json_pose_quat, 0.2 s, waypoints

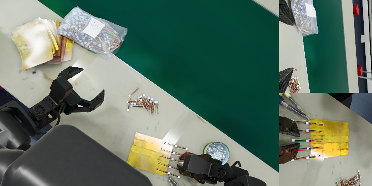R 238 -158 14, -17 48 -86, 94 33 0, 18. L 287 235 138, 84 -10 -54, -14 -99 -3, 95. Camera 155 -38 1164, 17 12 -98, 60 -80 0
{"right": {"position": [0.238, -0.158, 0.014], "rotation": [0.214, -0.559, -0.787, -0.150], "gripper": 0.018}, "left": {"position": [0.287, 0.235, 0.138], "rotation": [0.020, 0.875, -0.067, 0.479], "gripper": 0.095}}

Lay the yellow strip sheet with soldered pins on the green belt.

{"right": {"position": [0.238, -0.158, 0.013], "rotation": [0.213, -0.562, -0.785, -0.151], "gripper": 0.000}}
